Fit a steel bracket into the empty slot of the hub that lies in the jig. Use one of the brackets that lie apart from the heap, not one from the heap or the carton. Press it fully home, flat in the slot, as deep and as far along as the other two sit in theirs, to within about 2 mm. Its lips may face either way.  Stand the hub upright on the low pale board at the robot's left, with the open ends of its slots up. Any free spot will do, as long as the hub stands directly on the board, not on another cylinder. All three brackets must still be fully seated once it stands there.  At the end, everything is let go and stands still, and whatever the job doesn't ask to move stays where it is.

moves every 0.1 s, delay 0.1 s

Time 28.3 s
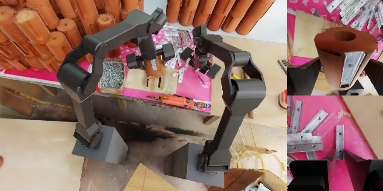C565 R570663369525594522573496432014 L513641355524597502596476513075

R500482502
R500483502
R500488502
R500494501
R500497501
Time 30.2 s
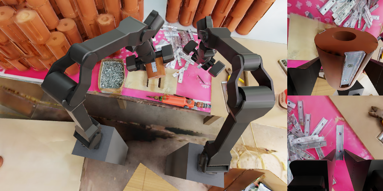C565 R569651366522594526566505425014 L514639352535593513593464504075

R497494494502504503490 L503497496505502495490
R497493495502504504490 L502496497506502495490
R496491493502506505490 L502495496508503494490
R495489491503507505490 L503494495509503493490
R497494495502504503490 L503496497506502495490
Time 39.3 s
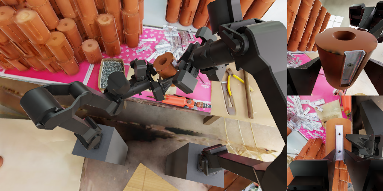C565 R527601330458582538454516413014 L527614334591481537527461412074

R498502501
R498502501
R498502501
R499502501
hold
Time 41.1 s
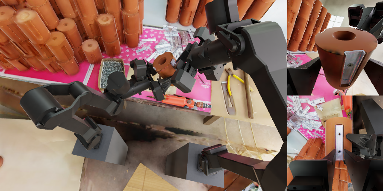C565 R526602330457582538454516413023 L527615335591481537528461412074

R503498496
R506496495
R507496495
R507498496
R507499497
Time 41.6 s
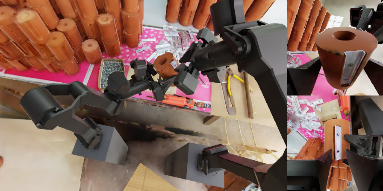C565 R528601328456582537454515412030 L527614334591481537527461412074

R508502498500500500480
R507505499500500499480
R507506500500500499482
R506507501
R503506502
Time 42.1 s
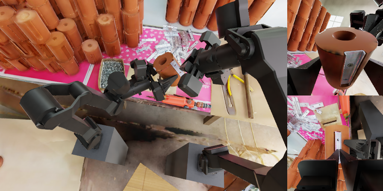C565 R531603328456582536454515412001 L527614334591481537527461412074

R500506502
R498504503
R497503503
R498502503
R498503503
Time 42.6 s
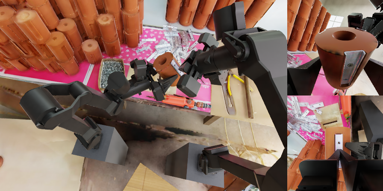C565 R530605329456582537455515412000 L527614335591481537527461412074

R498503502
R498502502
R498502502
R498502502
R498502501
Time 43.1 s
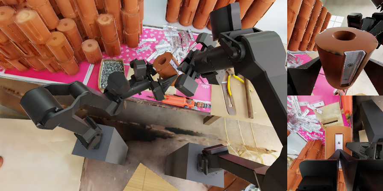C565 R529606330456582538454516412000 L527615335591481538528461412074

R498502501
R498502501
hold
R502499498
R505497496 L501499499
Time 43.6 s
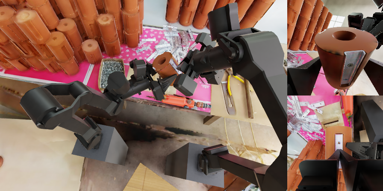C565 R529606330457582538454516413000 L527615335591482538529460413074

R507493495
R507491494
R507488494501501500514
R506487495501501500510
R506487495501500500534
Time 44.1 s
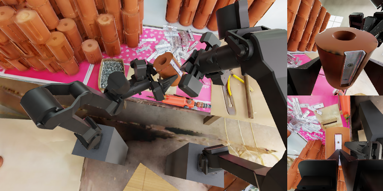C565 R531603328456582537454515412008 L527614334591481536527461412074

R506486496501500500520
R506487495500500500535
R505487495500500500518
R503493498500501500511
R502497500
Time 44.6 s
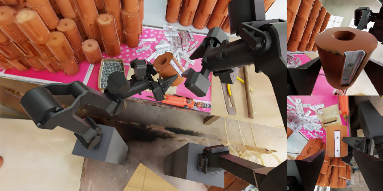C565 R533597325455581537455515412058 L527614335591481536527461412074

hold
hold
hold
L498498502501499500490
L491494510502495500490
L480487522504489499490
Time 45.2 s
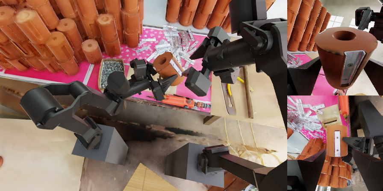C565 R533596325455581537454515412056 L526614335591481538528462412074

L467479532507483498490
L455474538509477498490
L443469540510473499490
L431466539511469500490
L421464532511466500490
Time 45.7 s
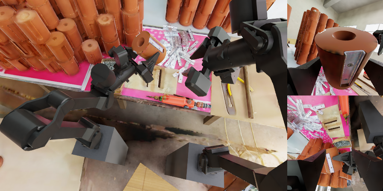C565 R534596325456581537454515413056 L505603352572472564558472423074

L413462523512464501490
L409463512512462502490
L408464499512461504490
L411465486511460504490
L415467474510460505490
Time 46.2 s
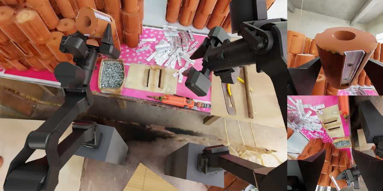C565 R534596325456581537454515413056 L461584359522458588595488470074

L424471464509462505490
L435476458508464506490
L447478455507466506490
L457482455506469505490
L468486458505474505490
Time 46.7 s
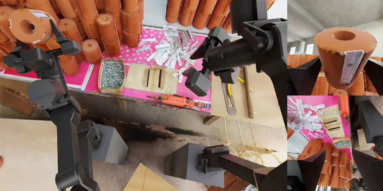C565 R534596325456581537454515413056 L427571341472445579595498532074

L478489464504479504490
L486493473502484503490
L493496484501491502490
L498498494501496501490
hold
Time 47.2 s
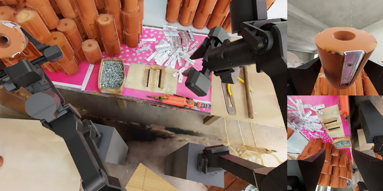C565 R534596325456581537454515413056 L418567327454440565582501558074

hold
hold
hold
hold
L499500500
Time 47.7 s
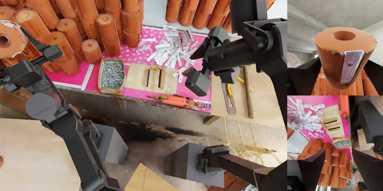C565 R534596325456581537454515413056 L418567327454439565581501558074

L497500502499500499490
L493500504498499499490
L489499507497498498490
L486500509497497498490
L482501511497496497490
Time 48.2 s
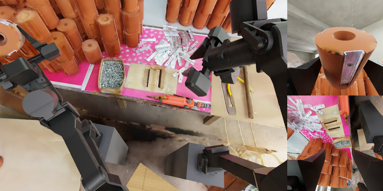C565 R534596325456581537454515413056 L415566328452441565580501559074

L477502512496495497490
L473504514495494496490
L469505515494493495490
L465508516494493495490
L460510515494493495490
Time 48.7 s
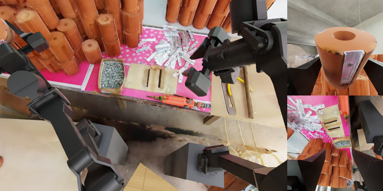C565 R534596325456581537454515413056 L402570336442453566575501567074

L456515516493493494490
L452519515493492493490
L449523514493491493490
L446527511493491493490
L443532507493491492490
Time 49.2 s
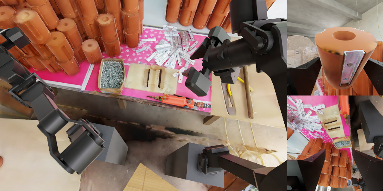C565 R534596325456581537454515413056 L378580343428468562565501576074

L441539504494491491490
L440545500494491491490
L440550496494491491490
L440555490494490490490
L443560486494490490490
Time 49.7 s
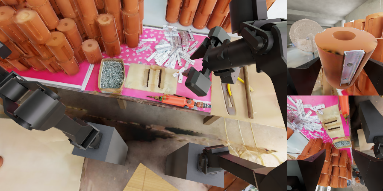C565 R534596325456581537454515413056 L349603342415488551551501586074

L447564481494490490490
L451568476495490490490
L456571471496490490490
L461574468496490490490
L467575465496491490490
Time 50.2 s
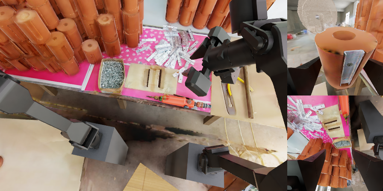C565 R534596325456581537454515413056 L325638330407509536536501593074

L474576463497491490490
L481575462497492490490
L487573461497492491490
L493570462498492491490
L499567464498492492490
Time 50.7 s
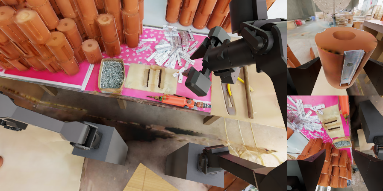C565 R534596325456581537454515413056 L316676312406528521522501598074

L503563465499493492490
L506558467499493493490
L509552471499494493490
L511546474499495494490
L511539478500496495490
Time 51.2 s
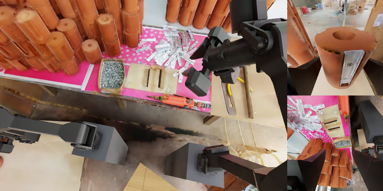C565 R534596325456581537454515413056 L320706296409541510511501599074

L511533481500496496490
L509525485500497497490
L507518490500498498490
L504511493
L500503498
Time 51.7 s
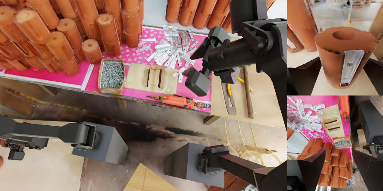C565 R534596325456581537454515413056 L325719288412546505506501600074

L500499500
hold
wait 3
L500504499
L499506499
L499506500
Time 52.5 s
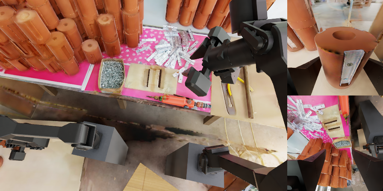C565 R534596325456581537454515413056 L326721288411546505506501600074

L500506500
L500506500
L499506500
L499505500
L500504500
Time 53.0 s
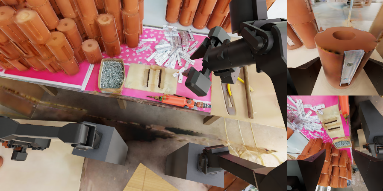C565 R534596325456581537454515413056 L326724288411546505506501600074

L500505500
L500505500
L499504500
L500505500
L500505500
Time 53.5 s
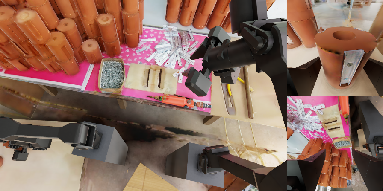C565 R534596325456581537454515413056 L325725288411546505506501600074

L501506500
L501507500
L502508500
L502508500
L503507500
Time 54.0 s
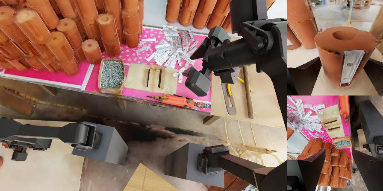C565 R534596325456581537454515413056 L324726288410543505506501600074

L504506500
L505506500
L505507500
L504506500
L503505500
L503504499
L503504500
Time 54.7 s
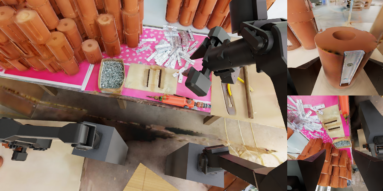C565 R534596325456581537454515413056 L324726288410543505506501600074

L503504500
L503504499
L503504499
L503504500
L503504500
L503504500
L503504500
L503504500
L503504499
L503505499
L503507500
L503508500
L503507499
L503506500
L503505500
L503505500500500498514
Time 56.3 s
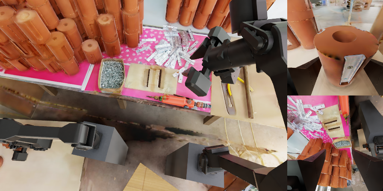C565 R534596325456581537454515413056 L323726288409542505505500600074

L504505500500500498513
L504505500499500498512
L501502499
L496495500
L498498500
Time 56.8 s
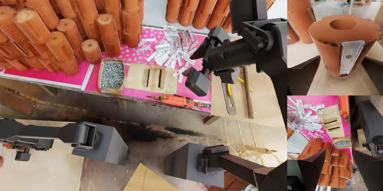C565 R534596325456581537454515413056 L326730288412547505506501600086

hold
hold
L504495501
L507490500
L508490499
L509491499
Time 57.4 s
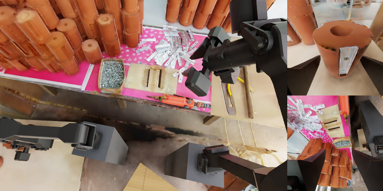C565 R534596325456581537454515413056 L327727288411546505506501600086

L510491499
L510493499
L510492499
L511491499
L510492499
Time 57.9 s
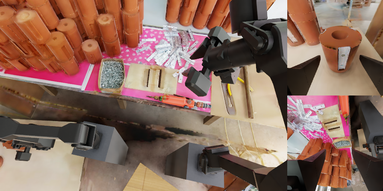C565 R534596325456581537454515413056 L332723288411546505506501600086

L510492499
L511492499
L510492499
L506496499
L502499499
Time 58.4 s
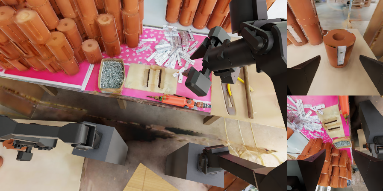C565 R534596325456581537454515413056 L336718288411546505506501600086

hold
hold
hold
hold
hold
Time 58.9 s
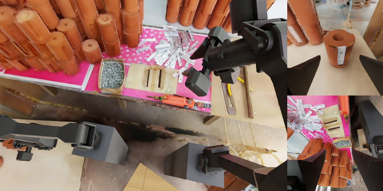C565 R534596325456581537454515413056 L336718288411546505506501600086

hold
hold
hold
hold
hold
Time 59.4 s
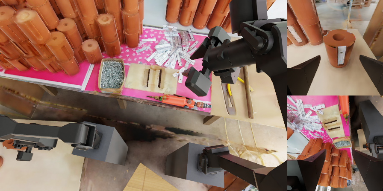C565 R534596325456581537454515413056 L336718287411546505506501600086

hold
hold
hold
hold
hold
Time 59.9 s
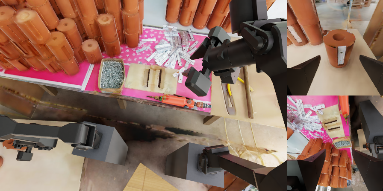C565 R534596325456581537454515413056 L336718287411546505506501600086

done
